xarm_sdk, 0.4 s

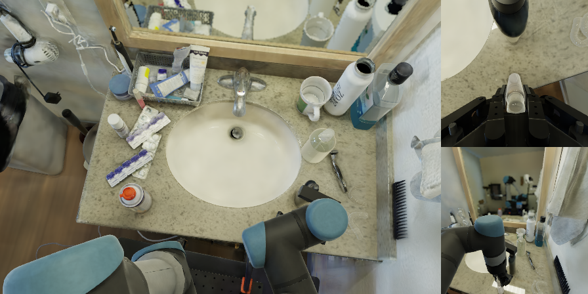R 270 -244 95, 0 0 -100, -34 -94 0, 26. Camera 186 -56 1014, 30 3 -95, 11 -99 0
arm.set_servo_cartesian([270.3, -244.1, 95.4, -180.0, 0.1, -19.8])
arm.set_gripper_position(259)

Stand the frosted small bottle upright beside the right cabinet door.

arm.set_servo_cartesian([270.1, -243.4, 92.1, -179.8, 0.3, -19.7])
arm.set_gripper_position(0)
